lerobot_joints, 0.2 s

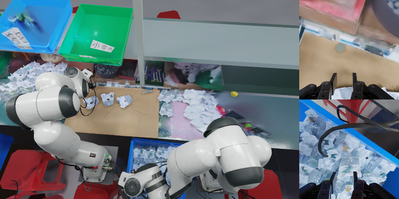R joints 58 16 44 -138 -21 147 -3, -120 91 67, 1 0 -100, 85 53 0, 35. L joints -7 8 22 -149 -2 169 -2, 479 530 79, 21 9 -97, 32 -95 -2, 33. Camera -49 31 1155, 40 3 -91, 8 -100 0
{"right_j1.pos": 57.7, "right_j2.pos": 16.2, "right_j3.pos": 44.3, "right_j4.pos": -138.2, "right_j5.pos": -21.1, "right_j6.pos": 147.2, "right_j7.pos": -3.0, "right_grip.pos": 39, "left_j1.pos": -7.1, "left_j2.pos": 7.7, "left_j3.pos": 22.4, "left_j4.pos": -148.9, "left_j5.pos": -2.4, "left_j6.pos": 168.8, "left_j7.pos": -1.7, "left_grip.pos": 37}

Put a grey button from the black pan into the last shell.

{"right_j1.pos": 57.7, "right_j2.pos": 16.2, "right_j3.pos": 44.3, "right_j4.pos": -138.2, "right_j5.pos": -21.1, "right_j6.pos": 147.2, "right_j7.pos": -3.0, "right_grip.pos": 39, "left_j1.pos": -7.9, "left_j2.pos": 10.1, "left_j3.pos": 21.4, "left_j4.pos": -153.5, "left_j5.pos": 2.1, "left_j6.pos": 189.2, "left_j7.pos": -3.1, "left_grip.pos": 36}
